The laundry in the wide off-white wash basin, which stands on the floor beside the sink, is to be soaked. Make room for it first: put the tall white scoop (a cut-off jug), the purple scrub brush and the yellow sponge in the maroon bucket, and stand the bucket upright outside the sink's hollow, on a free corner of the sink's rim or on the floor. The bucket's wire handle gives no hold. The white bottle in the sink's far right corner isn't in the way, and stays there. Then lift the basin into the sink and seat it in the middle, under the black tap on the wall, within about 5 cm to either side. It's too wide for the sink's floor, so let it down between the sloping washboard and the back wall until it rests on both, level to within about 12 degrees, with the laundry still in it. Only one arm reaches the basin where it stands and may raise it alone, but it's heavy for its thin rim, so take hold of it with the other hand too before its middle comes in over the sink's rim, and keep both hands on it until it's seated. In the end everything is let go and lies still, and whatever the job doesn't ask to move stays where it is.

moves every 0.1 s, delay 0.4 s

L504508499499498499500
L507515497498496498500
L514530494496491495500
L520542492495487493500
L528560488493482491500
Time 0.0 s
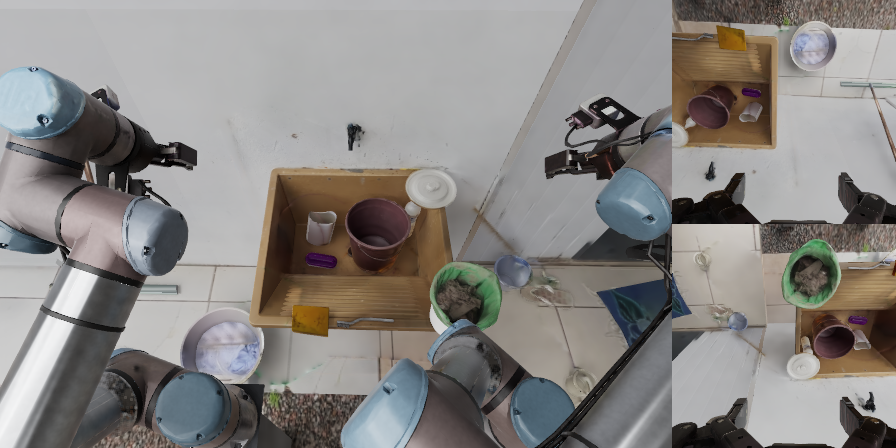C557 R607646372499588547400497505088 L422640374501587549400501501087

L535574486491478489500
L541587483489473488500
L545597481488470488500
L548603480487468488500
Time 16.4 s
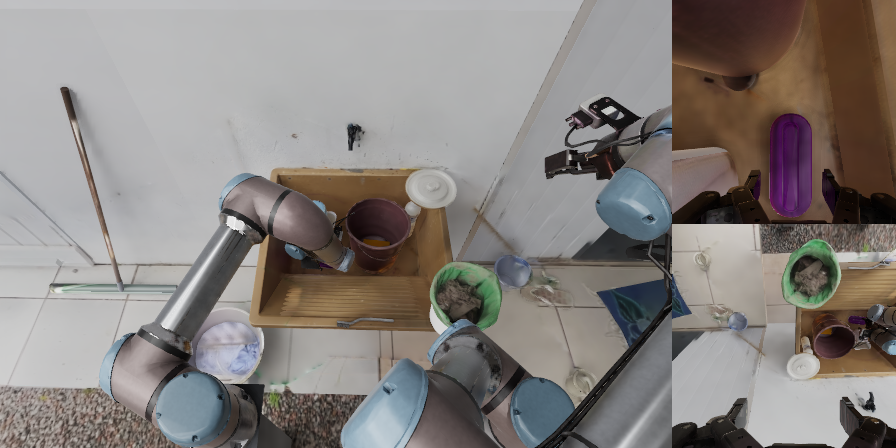C557 R607646372499588547400497505088 L481853442501600504480504402061

L500519500
L500512500
L500508500500500500460
L500505500500500501460
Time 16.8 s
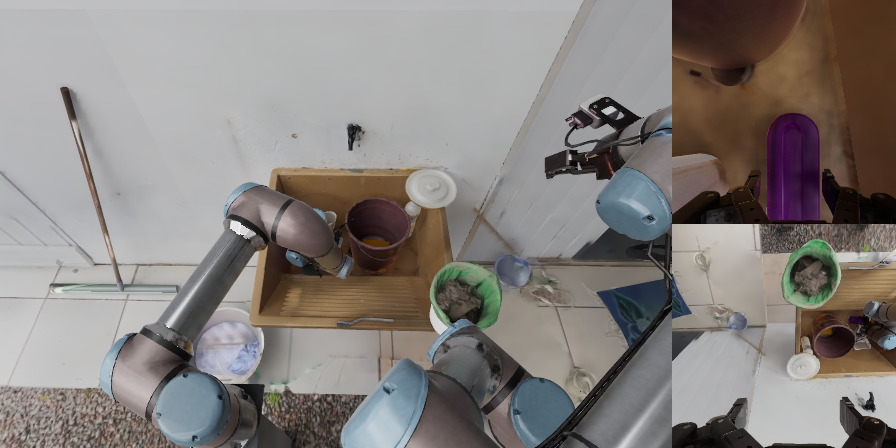C557 R607646372499588547400497505088 L481862442502600505480505402061

L500504500500500501460
L500503500
L500502499500500500460
L500501498499500500460
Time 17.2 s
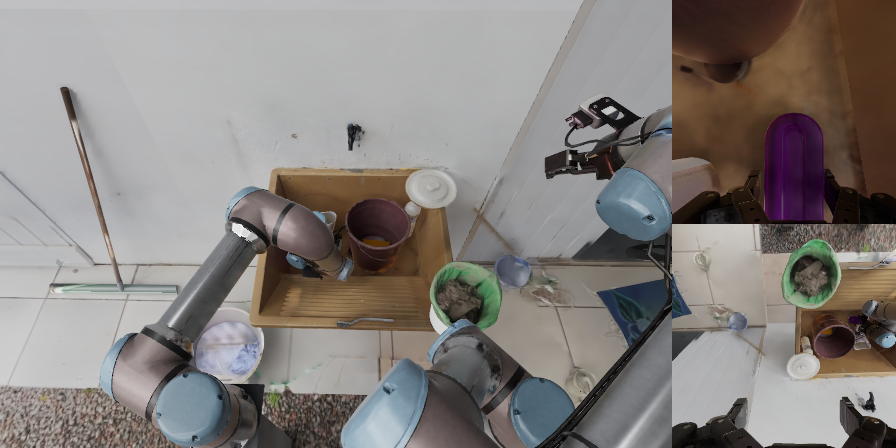C557 R607646372499588547400497505088 L481865442502600505480505402061

L500501498499500500460
L500501497499500500460
L499501497
L499501497
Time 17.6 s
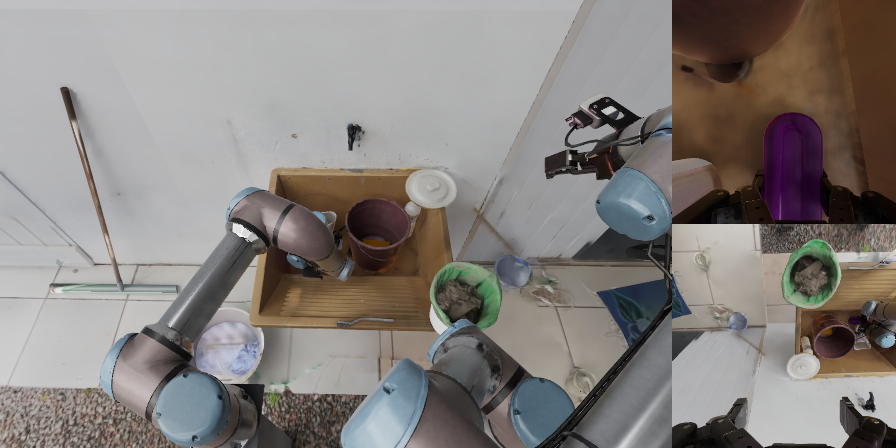C557 R607646372499588547400497505088 L481865443501600505480506402050

L499501497
L499501497
L499501497
L499501497
L499501497
L499492497
L499484497
L499467496
L501450497
L502432493
L502419486
L503409481
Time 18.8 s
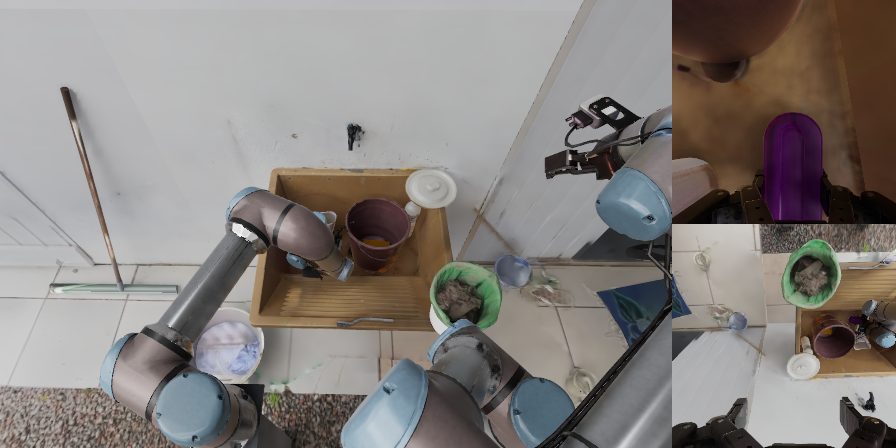C557 R607646372499588547400497505088 L481864442501600504480505402050

L503403478
L506400478499500499490
L509399478
L522404485
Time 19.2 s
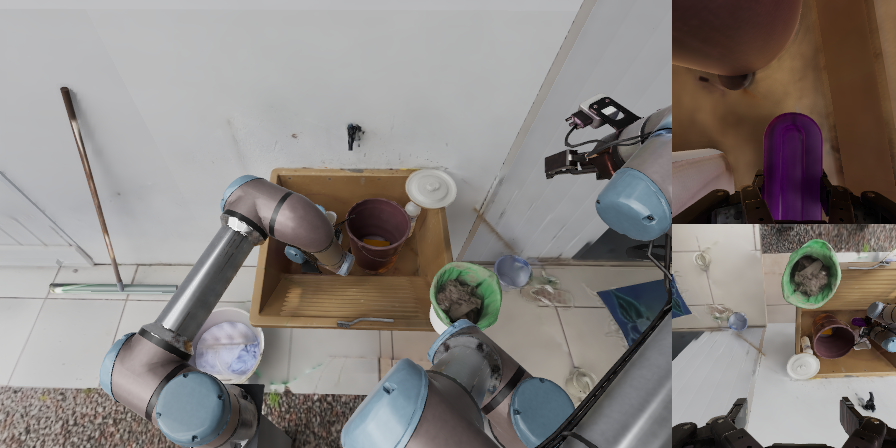C557 R607646372499588547400497505088 L481845439501600504480504402050

L535410491
L553425504498500499490
L568439514
L580456524
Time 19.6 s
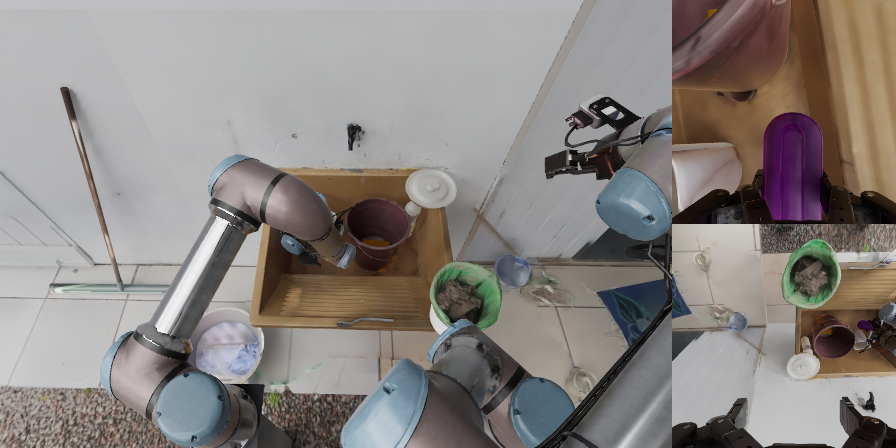C557 R607646372499588547400497505088 L483824435502600504480504402050

L588468532498500498490
L591476535
L592483536
L586487534498500499490
